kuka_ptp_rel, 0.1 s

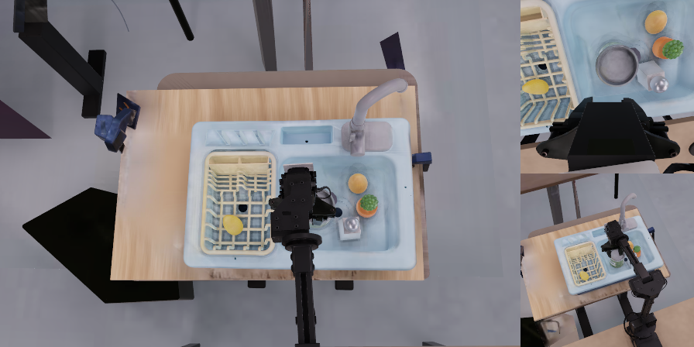R joints 2 -3 11 -2 85 11, 278 3 157, -9 -3 -100, -17 -98 5, 32. Camera 147 -4 959, 24 9 -97, -1 -100 -9

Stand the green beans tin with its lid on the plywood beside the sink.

PTP_REL {A1 -2.17, A2 1.23, A3 0.18, A4 0.20, A5 -2.12, A6 -4.93}
GRIP(30.7)
